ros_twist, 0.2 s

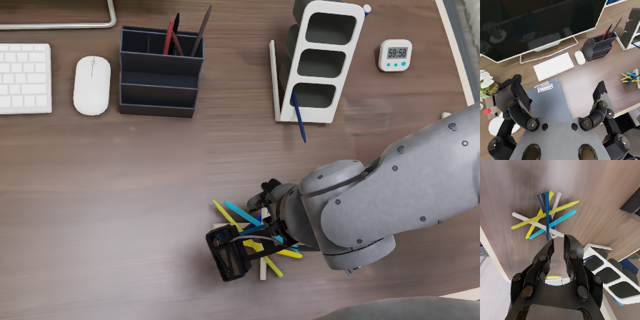R 271 -28 107, 19 7 -98, 92 33 20, 18. L 357 450 368, 77 -29 -57, -37 -93 -3, 121. Camera 155 185 802, 27 -24 -93, -12 -97 22

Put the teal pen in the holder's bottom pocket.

right_twist: {linear: {x: -0.017, y: -0.056, z: 0.003}, angular: {x: 0.33, y: 0.10, z: -0.08}}
right_gripper: {position: 0.019}
left_twist: {linear: {x: 0.000, y: 0.000, z: 0.000}, angular: {x: 0.00, y: 0.00, z: 0.00}}
left_gripper: {position: 0.121}
